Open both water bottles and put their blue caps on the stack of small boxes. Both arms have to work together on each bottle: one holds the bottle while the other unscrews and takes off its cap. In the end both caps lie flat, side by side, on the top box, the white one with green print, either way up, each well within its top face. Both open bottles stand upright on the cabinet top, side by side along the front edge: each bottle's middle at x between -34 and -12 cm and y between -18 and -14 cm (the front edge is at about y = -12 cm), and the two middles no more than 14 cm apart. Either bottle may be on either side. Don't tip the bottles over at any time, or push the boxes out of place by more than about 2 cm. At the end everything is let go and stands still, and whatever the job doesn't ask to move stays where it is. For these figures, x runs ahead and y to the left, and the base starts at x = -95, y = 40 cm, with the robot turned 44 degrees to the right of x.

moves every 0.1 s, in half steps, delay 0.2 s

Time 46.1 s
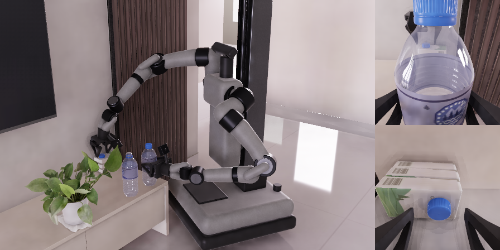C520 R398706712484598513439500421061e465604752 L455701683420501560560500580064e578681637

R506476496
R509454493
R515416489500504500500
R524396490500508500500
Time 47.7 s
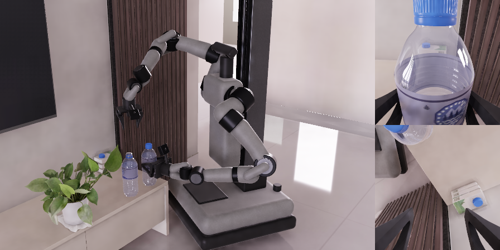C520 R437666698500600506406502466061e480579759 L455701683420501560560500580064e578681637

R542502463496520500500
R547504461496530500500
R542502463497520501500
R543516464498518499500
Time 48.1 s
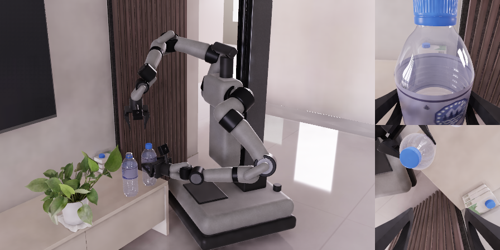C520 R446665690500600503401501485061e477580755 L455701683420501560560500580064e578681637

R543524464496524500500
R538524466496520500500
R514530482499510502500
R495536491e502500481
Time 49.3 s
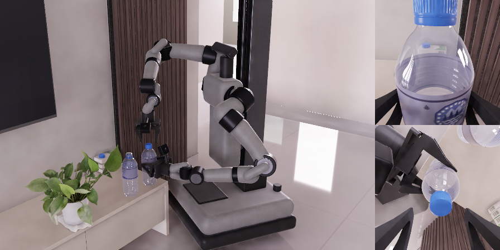C520 R458677681502600500400502503061e471587746 L455701683420501560560500580064e578681637

R496512498
R494508498
R494504498e505494493
R494504498e505492493
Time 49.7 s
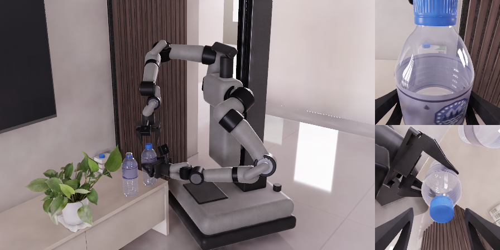C520 R458679681502600500400502503061e470588745 L455701683420501560560500580064e578681637

R494500498
R497498492
R498500495
R498500495
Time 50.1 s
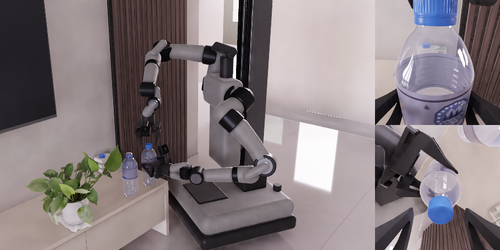C520 R458680681501600501400501503061e471588745 L455701683420501560560500580064e578681637

R497500497
R497500497
R497500497
R498500495
R497500497
R496500498
R496500498
R494502498499502502491
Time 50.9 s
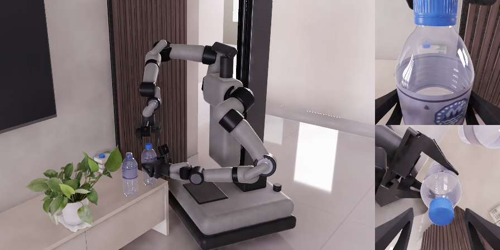C520 R458680681501600500400501503061e471588745 L455701683420501560560500580064e578681637

R492502499499502502491
R492502499499500502482
R494502499499500502482
R496502498500500500482
R496502498500500500482
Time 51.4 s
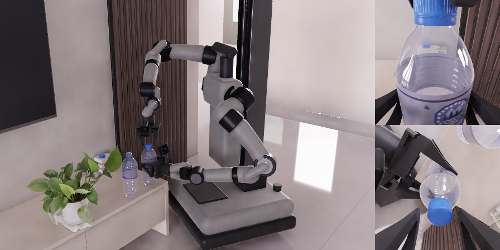C520 R458680681501600500400501504041e471588745 L455701683420501560560500580064e578681637

R496500498500500500482
R496500498499500502482
R496500498499500502491
R496500498499500502491
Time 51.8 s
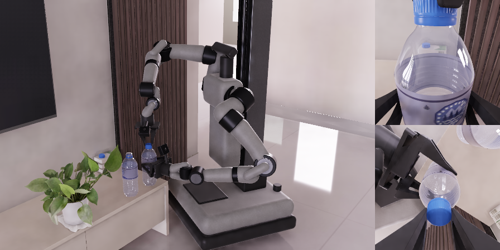C520 R458680681501600500400501504028e471588745 L455701683420501560560500580064e578681637

R496502498499486502491
R496502498499474502490
R496502500499458502490
R496502500499450502490
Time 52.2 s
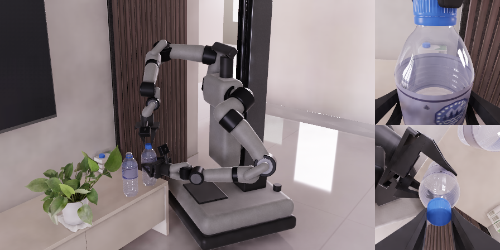C520 R457680681501600500400501498028e471588745 L454701683420501560560500580064e578681637

R494500498499446502490
R496502500499444502490
R496500500499444502490
R496500498499446502490
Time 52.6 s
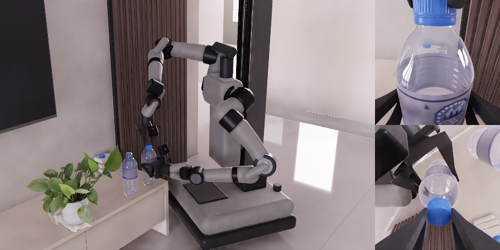C520 R457680681501600500407501462028e473585748 L454701683420501560560500580064e578681637

R496500500499446502490e508494521
R496500500499446502490e505498524
R496500500497446501490
R498500499497446501490
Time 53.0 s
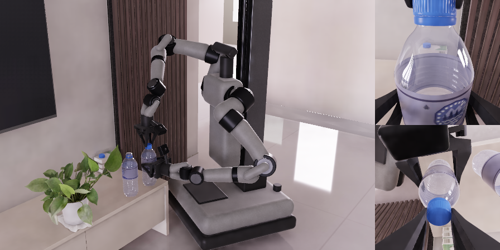C520 R457680681501600501430501429028e476582751 L454701683420501560560500580064e578681637

R497500501500452500490
R497496501500458500490
R497498501500454500490
R501500498500448500490
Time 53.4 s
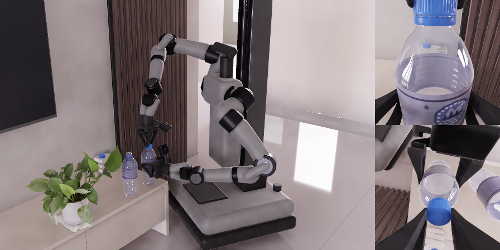C520 R457680681501600500460500408028e477581754 L454701683420501560560500580064e578681637

R500500500500446500490
R498500499498446499490
R497500501501454498490e486516507
R500500500501460498490e485518505
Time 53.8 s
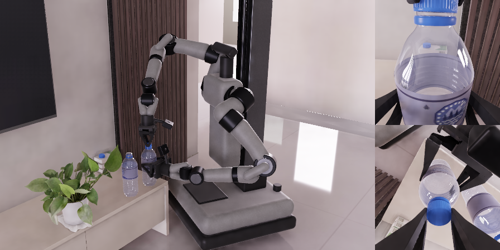C520 R458680681500600500497500400028e476582755 L454701683420501560560500580064e578681637

R500498500498462499490
R500496500498462499490
R499482497498466499490
R496472498498470499490
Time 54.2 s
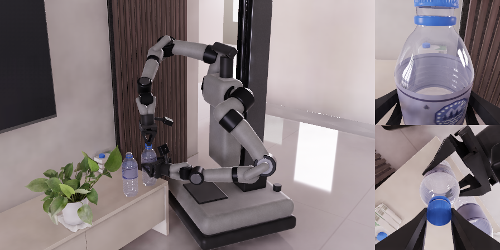C520 R458679681500600501528501404028e475584755 L455701683420501560560500580064e578681637

R496482498500484500490
R496492494
R500498496
R499498497
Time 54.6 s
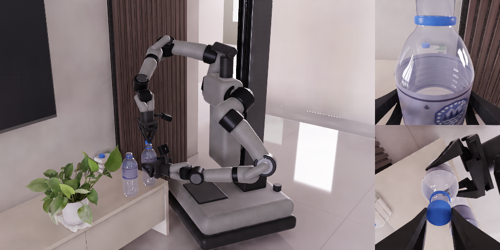C520 R457676682501600501543500410028e474584755 L455701683420501560560500580064e578681637

R499498497
R499498497
R499498497
hold
R499498497
hold
R502498496
hold
R500480500498510499490 L500500500500500500527
R497460501498522499490 L500500500500500500527
R482452512500532504490 L500500500500502500519
R474458520500536506490
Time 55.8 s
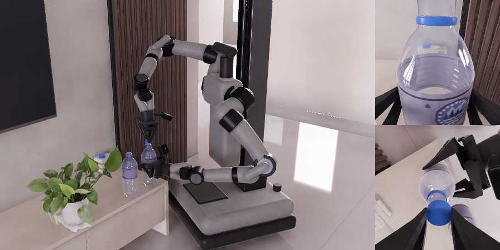C520 R458674681502600500539499408028e475583756 L454701683420501560560500580079e578681637

R463476532500538506490 L512500492
R453492545502538505490 L524500484
R449504554503538503490 L542502468e523460460
R447504554502538505490 L556508465e530446450
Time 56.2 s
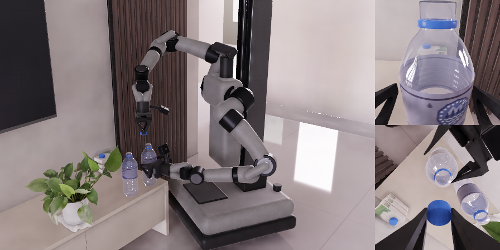C520 R451666684498600498515498401028e480579760 L455700682420500560560501580089e579680636

R446502551501538507490 L560506456
R443500552501540507490 L559502458
R442504554502540505490 L549488460
R442510556504538506490e497512523 L537476459
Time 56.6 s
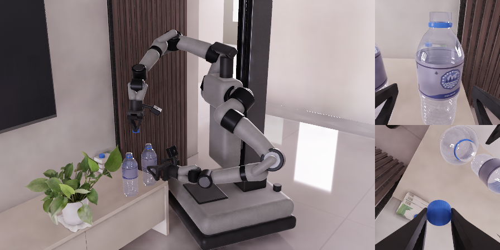C520 R442667692495600499490499400028e482579765 L465699674420500560560501580089e584670627

R464508539503524503490e496512516 L521480476
R467520536504520502490 L515482480e477438456
R455524540505524504490 L514472473e470422448
R452528543505526504490 L512470471
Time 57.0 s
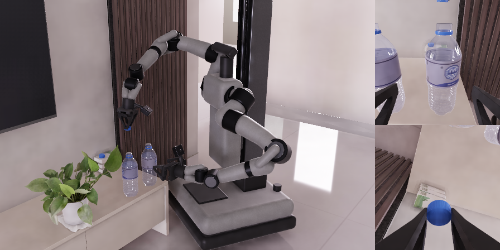C520 R432667701491600502469499405028e482580769 L471695667420500560560501580089e585657618

R458538543505522504490 L504482484
R457544540504518506490
R452550543502518505490
R454554541503518503490
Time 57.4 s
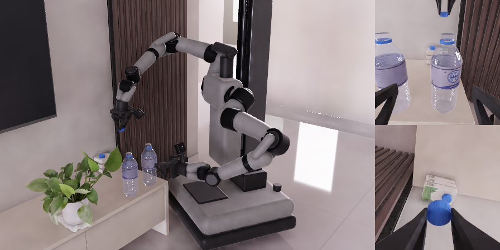C520 R423672708488599506455500411028e480583768 L473690663421501561561501579089e581646611

R457556540505516504490
R459556539505514504490
R466562534503512503490 Le489490495
R470570529503510503490 Le489490495
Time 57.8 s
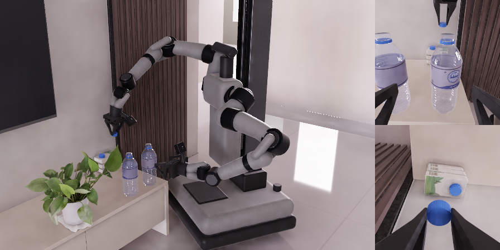C520 R413681715486599509445500416028e476588767 L473690663421501561561501579089e580646611

R480570522504508502490 L496496494
R489548515502506501490e482532501 L492490492
R493540510e488526503 L497498497
R492536508
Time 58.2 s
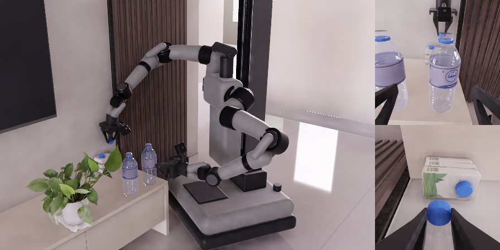C520 R407693720485598512440500420028e471594765 L473691664421501561561499579089e580645610

R495536507
R497532507
R497524503
R497520503 Le489490495
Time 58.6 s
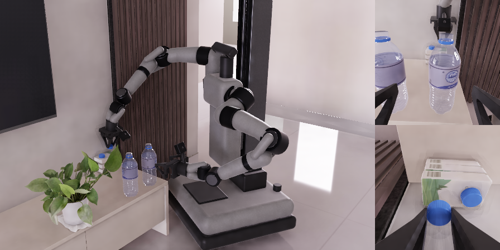C520 R407699721485598512439500420028e469598765 L473691663421501561561499579089e579645610

R496518505 Le487488495
R496518505 L498496499
R496518505 L497492497
R496518505
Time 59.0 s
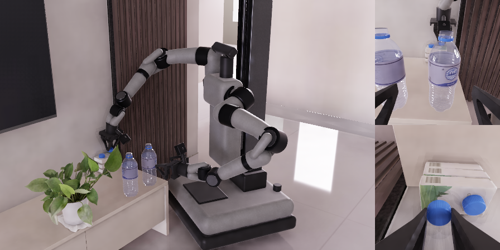C520 R407703721485598512440501420028e468600764 L473691663421501561561499579089e578644610

R497512503
R497506503
hold
R497500503
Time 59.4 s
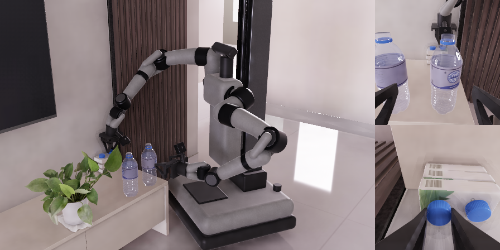C520 R406705722485598512439501420028e467602764 L473690663421501561561500579089e578644610

hold
hold
hold
R499502502502500501514
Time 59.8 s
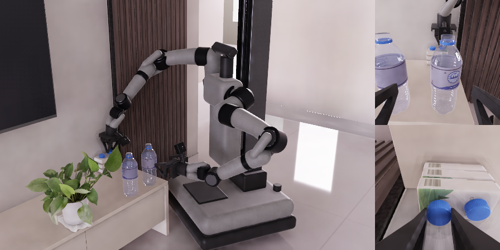C520 R406705722485598512439500421028e467602764 L473690663421500561561500579089e578644610

R500500500502500501513
R503500499500500500509
hold
hold
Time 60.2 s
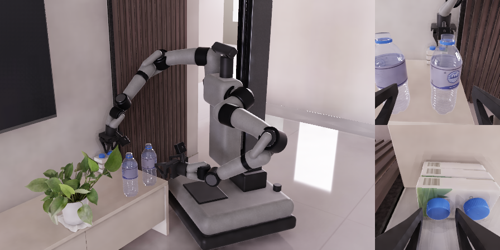C520 R406705722484598512439500421039e467602764 L473690663421500561561500579089e578644610

hold
R502484501
R503470499
R509438489
R516414483
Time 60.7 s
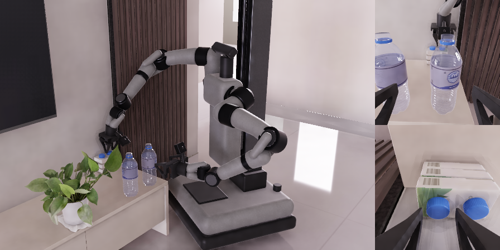C520 R406704721484598512439499421039e468601764 L473690663421500561561500579089e578644610

R521406470
R521410465
R525412461
R525410456
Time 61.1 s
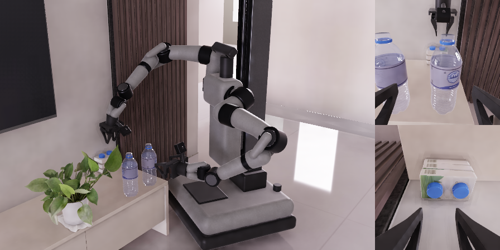C520 R409689717484598512439500420039e472593765 L473690663421500561561500579089e578644610

R514444473
R505478493
R507502505
R506506507
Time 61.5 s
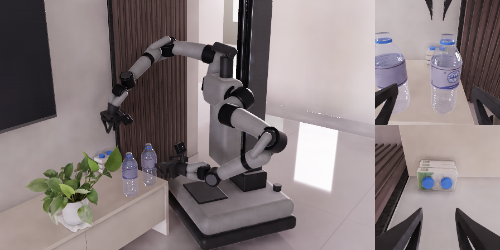C520 R412675709482598511440498420039e475586765 L473690663421500561561500579089e578644610

R506506507
R506506507
R506506507
R508506508
R508506508
R506504507
R506504507
R506504507
R506504507
R506504507
R505504504
R505504504
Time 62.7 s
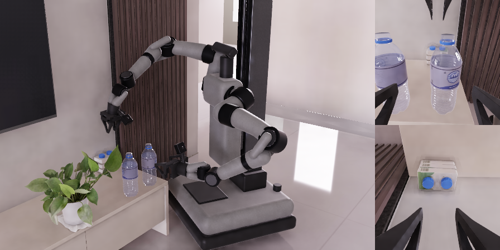C520 R412675709483598511440499420039e475586765 L473690663421500561561500579089e578644610

R505504504
R505504504
R505504504
R505504504
R505504504
R503502503
hold
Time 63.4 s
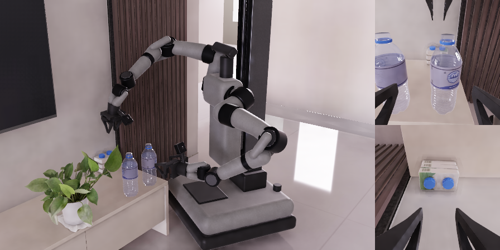C520 R412675710483598512439499421039e475586765 L473690663421500561561500579089e578644610

done
